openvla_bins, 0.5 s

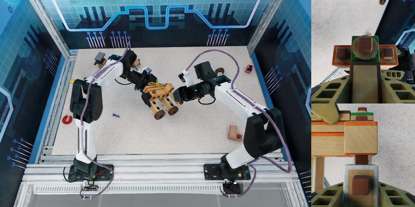R 96 -31 904, -69 21 69, 68 -14 72, 31. L 0 -74 929, 87 43 23, 47 -65 -59, 31. Camera 933, -2 -49 -87

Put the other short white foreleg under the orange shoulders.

128 126 129 128 128 128 49 129 129 128 128 128 129 49
